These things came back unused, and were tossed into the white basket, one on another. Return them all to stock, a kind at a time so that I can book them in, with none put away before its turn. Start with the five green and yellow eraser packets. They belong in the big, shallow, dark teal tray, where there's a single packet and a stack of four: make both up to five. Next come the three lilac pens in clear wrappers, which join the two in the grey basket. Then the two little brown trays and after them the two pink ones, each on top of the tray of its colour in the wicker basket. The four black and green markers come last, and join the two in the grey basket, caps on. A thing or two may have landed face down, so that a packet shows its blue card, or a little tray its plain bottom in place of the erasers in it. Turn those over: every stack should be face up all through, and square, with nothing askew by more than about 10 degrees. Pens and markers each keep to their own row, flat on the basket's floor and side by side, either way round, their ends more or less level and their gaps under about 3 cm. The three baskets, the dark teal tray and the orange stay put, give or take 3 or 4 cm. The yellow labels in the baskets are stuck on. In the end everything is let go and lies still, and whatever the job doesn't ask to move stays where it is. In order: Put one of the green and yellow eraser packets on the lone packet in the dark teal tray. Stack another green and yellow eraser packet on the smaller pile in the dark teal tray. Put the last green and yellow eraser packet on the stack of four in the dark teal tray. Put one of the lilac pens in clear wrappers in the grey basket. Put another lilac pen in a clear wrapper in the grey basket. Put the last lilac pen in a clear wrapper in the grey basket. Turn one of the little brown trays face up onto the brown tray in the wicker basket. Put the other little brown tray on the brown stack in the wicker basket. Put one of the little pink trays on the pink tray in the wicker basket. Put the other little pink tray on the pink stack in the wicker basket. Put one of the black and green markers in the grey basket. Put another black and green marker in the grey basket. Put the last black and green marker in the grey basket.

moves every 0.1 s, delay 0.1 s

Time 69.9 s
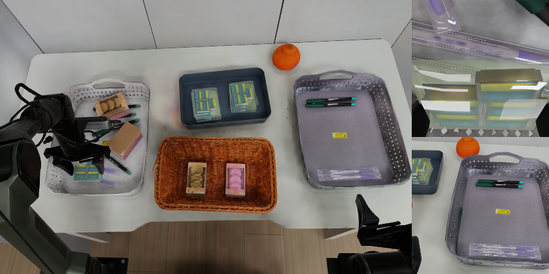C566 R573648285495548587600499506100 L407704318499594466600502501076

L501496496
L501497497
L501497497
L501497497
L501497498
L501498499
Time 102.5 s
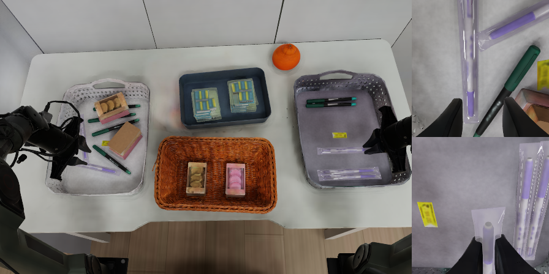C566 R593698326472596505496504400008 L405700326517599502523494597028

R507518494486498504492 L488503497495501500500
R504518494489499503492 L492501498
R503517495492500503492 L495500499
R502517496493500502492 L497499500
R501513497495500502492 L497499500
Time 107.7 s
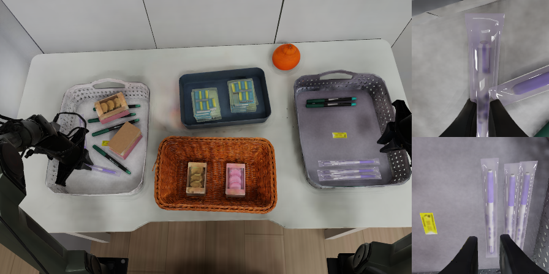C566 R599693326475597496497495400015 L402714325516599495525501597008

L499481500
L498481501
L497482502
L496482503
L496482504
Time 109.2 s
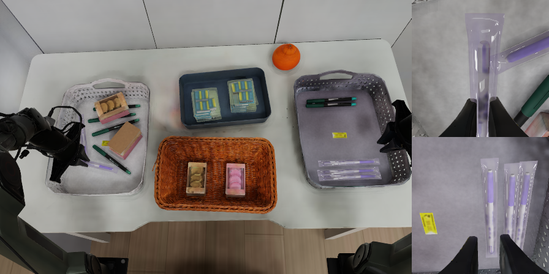C566 R599693326475597496497495400015 L403706325516599495525501597008

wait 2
R496498502503500500517 L501496501502498500493
R491497503506500500517 L501493501504497500493
R479493506512501500508 L503484501510493501493
R467490509518501501500 L505479501515490501493
R459488512523500501500 L509474504519488502493
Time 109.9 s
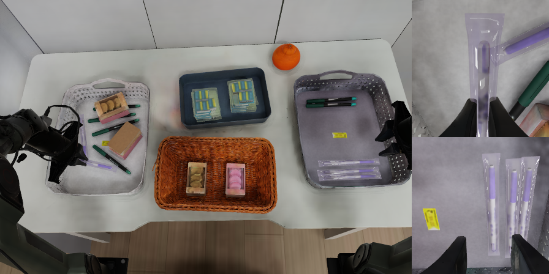C566 R597691325477597504495503400031 L403702324515599501522496597008

R455486513525500500500 L511472507521488502493
R469490512518500500500 L509482506515491501493
R469489512517499499500 L517484508516493500493
R465488512519498499500 L526483509518495500493
R470490510516498499500 L523487508515496500493
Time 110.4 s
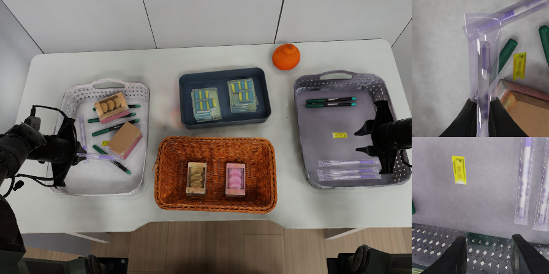C566 R582687328477593529496529404031 L407692326511596526510473596008

R471490510516498499500 L527488510515497499493
R470488511516498499500 L532489511515498498493
R467488510517497499500 L537489512516499497493
R465487511516497499500 L540489513515499497493
R465486510516497499500 L540490513515500497493
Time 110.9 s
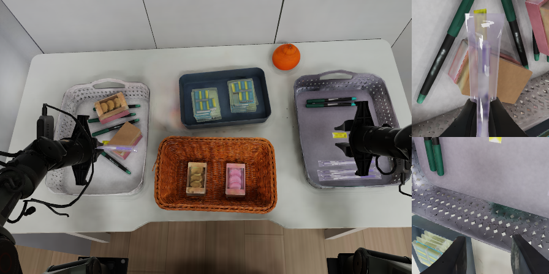C566 R569683331477585548499549413031 L421687329512588546508453588008

R464486511516496500500 L541490512514500497493
R474489508512497500500 L528493509510499498493
R473488508512497500500 L528492509510499497493
R468487509513497499500 L532491509510500497493
R461485509514496499500 L539490510511501497493
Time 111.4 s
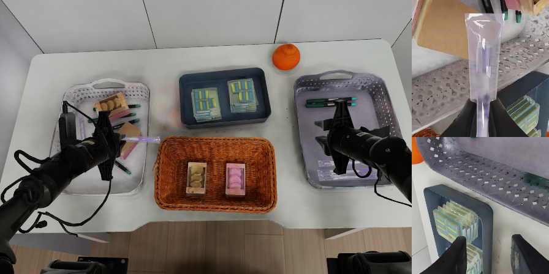C566 R556678333475574562504565424031 L436683333516580558508440580008

R471488508511498500500 L528493508509499497493
R471487507510498500500 L528493508508498497493
R467486508510498499500 L531495508507498498493
R460485508511497499500 L538495509508499498493
R471490507509498499500 L526497508505498500493
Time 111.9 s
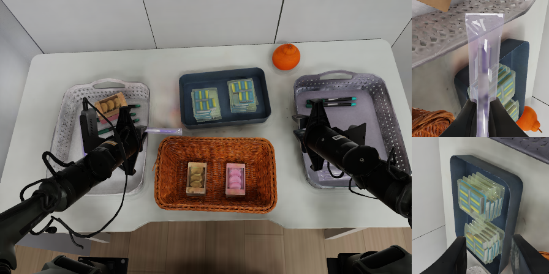C566 R542673335472564571508576435031 L451679336522570568505430571008

R470488509508500499500 L526495510506497500493
R465487510509500498500 L530493511507497500493
R458484511510501497500 L537492512508497499493
R470488509507502498500 L526494509507497499493
R472489508506503497500 L526494509506495499493
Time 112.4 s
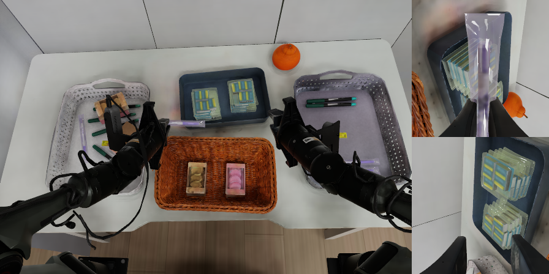C566 R528668338472556578510583445031 L465676340523563574502424564008

R470490507505504497500 L530494510507494498493
R465489507506504497500 L536492511508494498493
R474492506505503498500 L526495509506494499493
R482495504503503498500 L522495508505494499493
R487497503502502498500 L519497507504493499493
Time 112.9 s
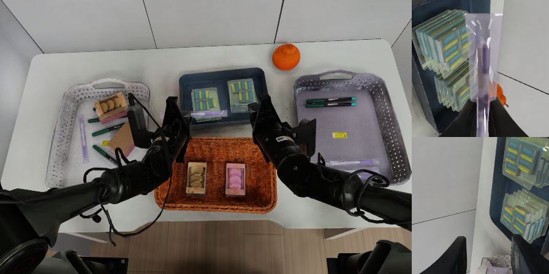C566 R517664340477550583510586451031 L478672343521555581496418557008

R489498502 L519497506504494500493
R490499501 L516498505504494500493
R491499501501501499500 L512499504504495501493
R492499501 L509500504503496501493
R493499501 L506501503502496501493
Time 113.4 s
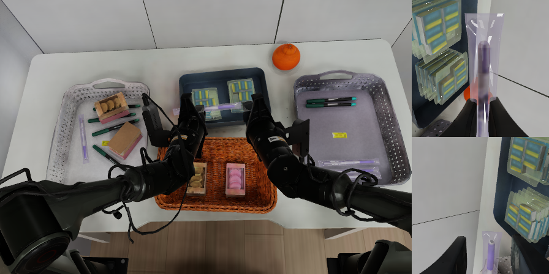C566 R515663340479549585509587452031 L486670345518551584490416553008

R494500501 L505501502502496501493
R495500501 L505502502502496501493
R495500501 L506502502502497501493
R495500501 L506501502502497501493
R497500501 L504501501501497501493
